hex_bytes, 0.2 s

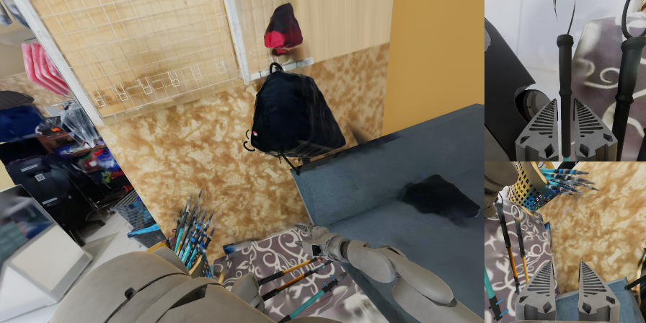R 97 617 495, -44 48 76, 16 -79 59, 66. L -155 991 311, 2 100 -9, -38 9 92, 40. Base. Head 35 27. Camera 1153, -10 38 92, 97 26 0

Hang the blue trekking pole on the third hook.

80080080080080080072B7FA80282A8038067FABD5800800800800800
